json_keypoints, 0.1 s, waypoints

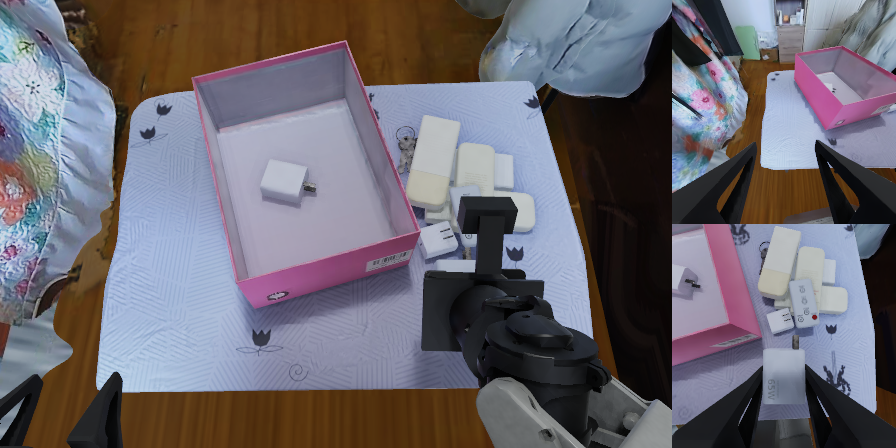R 428 -167 79, 52 -11 -85, -18 -98 1, 45. L 378 196 150, 87 -14 -47, -15 -99 0, 68. Base. Camera 320 -25 551, 39 -5 -92, -16 -99 -1
{"right": {"points": [366.1, -154.2, 180.9, 434.1, -135.1, 78.6, 422.4, -199.1, 79.5]}, "left": {"points": [273.5, 212.4, 206.2, 371.7, 152.8, 150.1, 385.0, 239.4, 150.0]}, "base": [0.0, 0.0, 0.000]}

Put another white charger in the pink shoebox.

{"right": {"points": [366.1, -154.2, 180.9, 430.1, -157.3, 78.9, 426.5, -176.9, 79.2]}, "left": {"points": [273.6, 212.1, 206.1, 371.3, 151.8, 149.4, 384.7, 240.3, 148.9]}, "base": [-0.1, 0.0, 0.000]}
